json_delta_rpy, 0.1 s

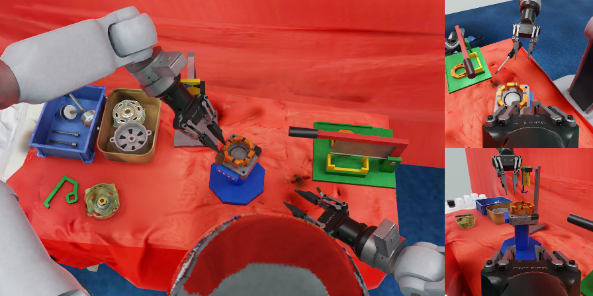R 374 -81 127, 54 77 -33, 82 -57 0, 35. L 446 84 193, -28 -61 -74, -91 42 0, 21. Camera -33 21 1107, 46 5 -89, 12 -99 0

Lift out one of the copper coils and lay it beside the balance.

{"right": {"grip": 0.33}, "left": {"position": {"x": -3.6, "y": -5.4, "z": -7.3}, "grip": 0.22}}
